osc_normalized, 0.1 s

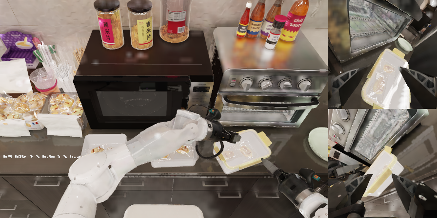R 415 -376 93, 88 34 -34, -2 -67 -75, 49. L 528 -255 113, 33 -74 -58, -66 -62 43, 76. Camera 0 3 854, 66 1 -75, 2 -100 1

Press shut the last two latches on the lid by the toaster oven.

[0.034, -0.025, 0.047, -0.051, -0.001, 0.024, -0.49, -0.037, 0.023, 0.024, -0.001, -0.002, 0.028, -1.00]
